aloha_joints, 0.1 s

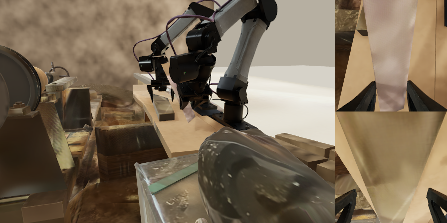R joints -26 82 42 -56 -13 68, 182 -191 63, 1 25 -97, -100 8 1, 89. L joints 21 66 32 -64 35 106, 147 98 95, 9 -57 -82, -99 -13 -2, 37. Camera 356 782 263, -19 -95 -25, -98 20 -1
[0.365, 1.159, 0.566, -1.123, 0.605, 1.851, 0.41, -0.453, 1.423, 0.725, -0.976, -0.233, 1.185, 0.99]

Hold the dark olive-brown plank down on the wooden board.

[0.365, 1.159, 0.566, -1.123, 0.605, 1.851, 0.00, -0.447, 1.439, 0.697, -0.915, -0.234, 1.192, 1.00]
